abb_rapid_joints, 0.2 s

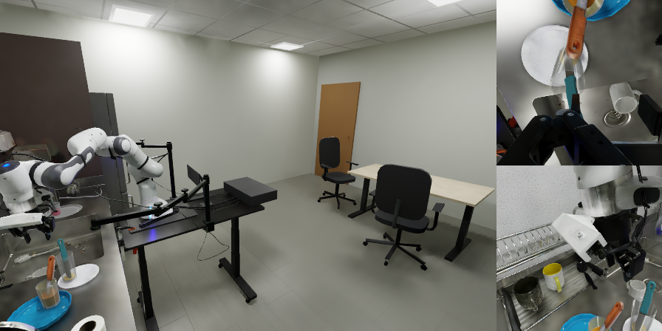R joints 39 37 9 -70 -13 96 150, 513 451 440, -4 -23 -97, 98 -21 1, 61. Camera 267 1637 984, -54 -80 -26, -83 56 0
MoveAbsJ [38.6,37.4,8.5,-70.2,-13.0,95.6,149.8], vmax, fine, tool0;
g_MoveTo 60.8;

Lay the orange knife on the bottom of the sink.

MoveAbsJ [43.3,50.2,7.6,-51.7,-10.9,87.0,159.8], vmax, fine, tool0;
g_MoveTo 60.0;
